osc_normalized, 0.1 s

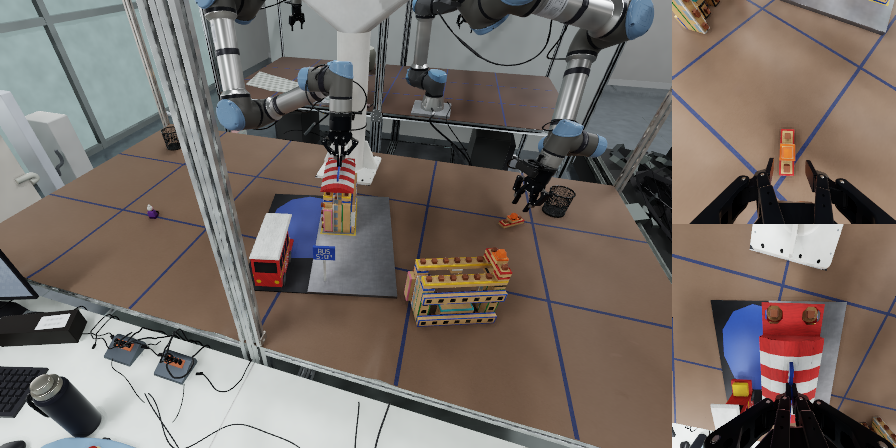R 402 63 249, 25 5 -97, -21 98 0, 6. L 229 723 81, 15 -21 -97, -81 -59 0, 54. Camera 1442 365 842, -75 -23 -62, -29 96 0

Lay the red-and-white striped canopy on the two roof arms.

[0.000, 0.000, 0.000, 0.000, 0.000, 0.000, 1.00, 0.000, 0.000, 0.000, 0.000, 0.000, 0.000, -0.22]
